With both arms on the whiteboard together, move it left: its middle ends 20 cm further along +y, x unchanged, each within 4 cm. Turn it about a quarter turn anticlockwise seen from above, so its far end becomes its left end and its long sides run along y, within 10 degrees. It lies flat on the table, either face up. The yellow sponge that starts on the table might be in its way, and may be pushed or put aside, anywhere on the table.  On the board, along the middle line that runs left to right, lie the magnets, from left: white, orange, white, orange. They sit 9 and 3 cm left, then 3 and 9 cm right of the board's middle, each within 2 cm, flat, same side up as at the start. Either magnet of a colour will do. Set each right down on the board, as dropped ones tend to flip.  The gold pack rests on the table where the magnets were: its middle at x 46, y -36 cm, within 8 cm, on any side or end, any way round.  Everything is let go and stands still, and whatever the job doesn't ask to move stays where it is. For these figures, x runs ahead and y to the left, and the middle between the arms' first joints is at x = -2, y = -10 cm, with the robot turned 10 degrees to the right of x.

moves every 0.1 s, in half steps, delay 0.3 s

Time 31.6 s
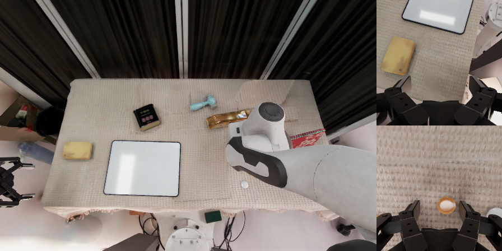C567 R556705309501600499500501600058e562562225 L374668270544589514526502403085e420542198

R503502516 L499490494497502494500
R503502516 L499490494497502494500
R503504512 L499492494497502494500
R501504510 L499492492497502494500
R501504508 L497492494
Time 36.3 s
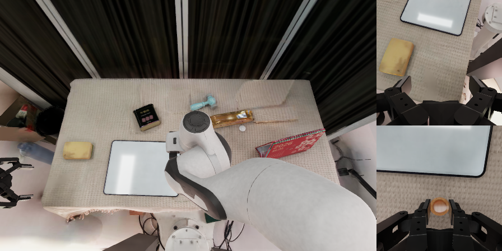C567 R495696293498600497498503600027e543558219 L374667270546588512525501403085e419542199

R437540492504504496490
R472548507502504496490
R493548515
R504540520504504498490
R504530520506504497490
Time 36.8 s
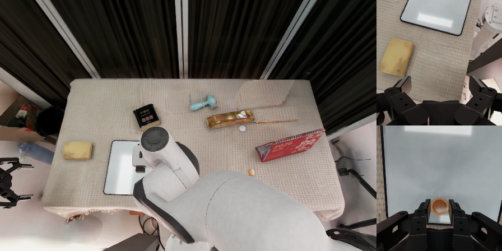C567 R476697285498600497498503600027e535560218 L374667270546588512525501403085e419542199

R499518516508502499490
R497508514508502499490
R497502512508502499490
R497500512508502497490
R497500512508502497490
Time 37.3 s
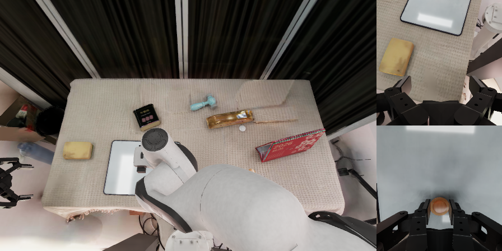C567 R476704286499600496498504600027e534563223 L374667270546588512525501403085e419542199

R497500512508502497490
R499500510506504497490
R499502510506504497490
R501502510506504497490
R501502510506502497490
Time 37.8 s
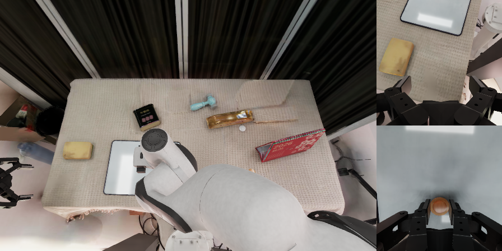C567 R476704286499600496498504600027e534564223 L374667270546588512525501403085e419542199

R501502510506502497490
R501502510506502497490
R501502510506502497490
R491498513506502497490
R483496514506502499490
R479500512
R481506510
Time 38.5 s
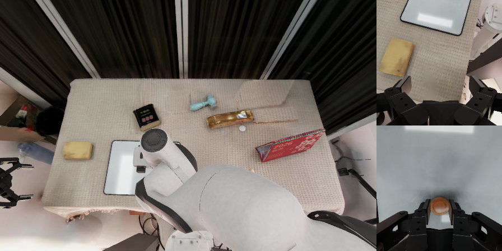C567 R476704286499600497499503600027e534564223 L374667270546588512525501403085e419542199

R486508505
R492508505
R496506504
R499502506
R499500506
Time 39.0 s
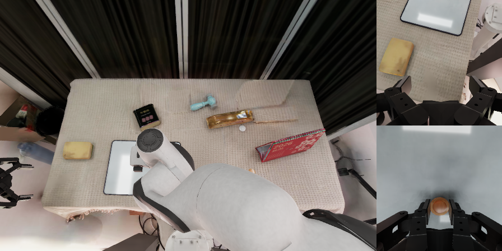C567 R473703287499600498499502600027e533564223 L374667270546588512525500403085e419542199

R498500504
hold
hold
hold
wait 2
R490498503
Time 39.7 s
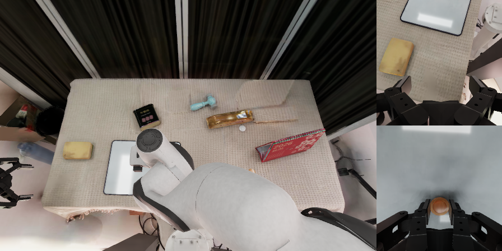C567 R473704287499600498499502600027e533565224 L374667270546588512525500403085e419542199

R482496502
R480498502
R482502500
R488504497
R494504497
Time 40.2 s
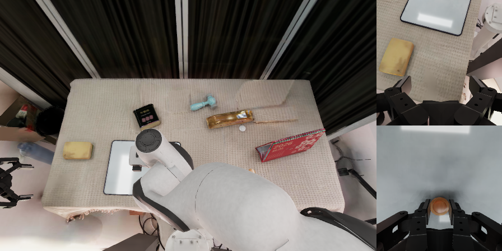C567 R472703288499600499499501600027e532565224 L374667270546588512525500403085e419542199

hold
hold
hold
hold
R514492499
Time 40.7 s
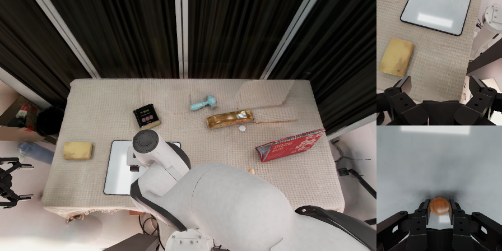C567 R470704288499600499499501600027e532566224 L374667270546588512525500403085e419542199

R530488497
R536494497
R542498496
R535498493
R529498489
R523498486
R521498486
R521498486
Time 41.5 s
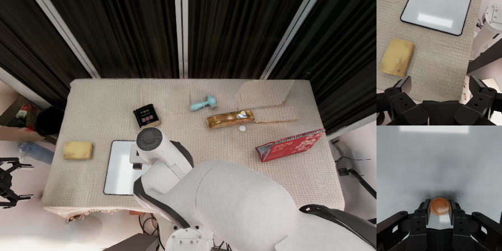C567 R473704290499600499501501600027e533566225 L374667270546588512525501403085e419542199

R521498486
R521498486
R521498486
R521498486
R519498486
R513498489
R505498493
R500498496
R496498498
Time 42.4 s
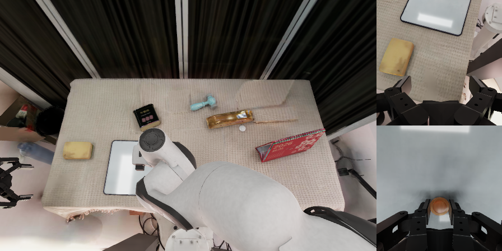C567 R475704288500600499500501600027e534565224 L374667270546588512525501403085e419542199

R494498499
R494498501
R494498501
R494498501
R494498501
R494498501
R494498501
R494498501
R494498501500500500521
R494498501500500500521
R496498502500500500521
R498498502500502500514
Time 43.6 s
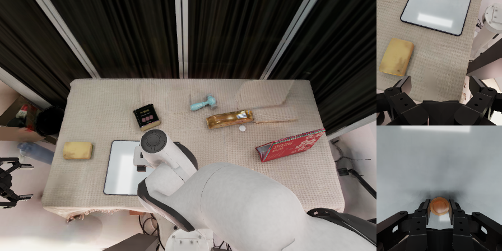C567 R476704288500600499499501600027e534564224 L374667270546588512525501403085e419542199

R498498504
R500498504
R500498504
R500498504
R500498504
R498498504
R498498502
R502472502
R504448502
R547432492500498500500
R590424478498496500500
R637442463498494498500
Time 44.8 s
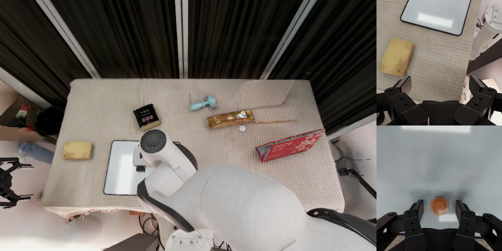C567 R476703288499600499499501600048e535563223 L374667270546588512525501403085e419542199

R668462452498492498500
R678480445498492500505
R674490444498492502505
R668492444500492502506
R662490449500492504500
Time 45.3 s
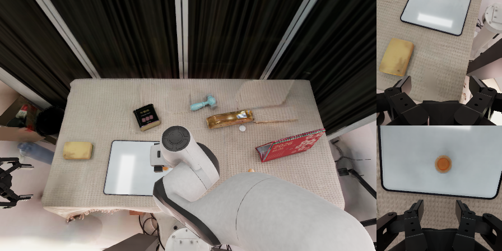C567 R499694285501600499493501600048e544554213 L374667270546588512525501403085e419542199

R660488451500492504500
R661486455502492502500
R655486459502492502500
R649488462504494502500
R618510473504496502500
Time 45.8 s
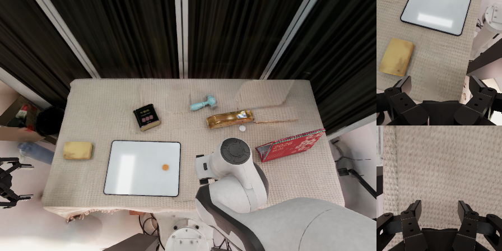C567 R533695276501600498486502599054e553548203 L374667270546588512525501403085e419542199

R589530480504496502500
R545546490
R516554499
R499552508
R495546513
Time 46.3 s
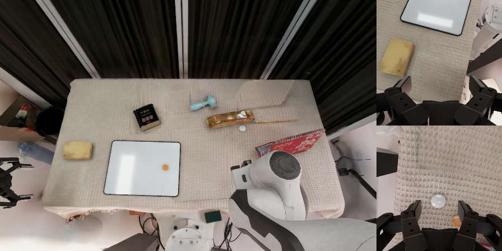C567 R555696270501600499483501599054e558546198 L374667270546588512525501403085e419542199

R493538515
R496532518
R496522520
R496516522
R496512524
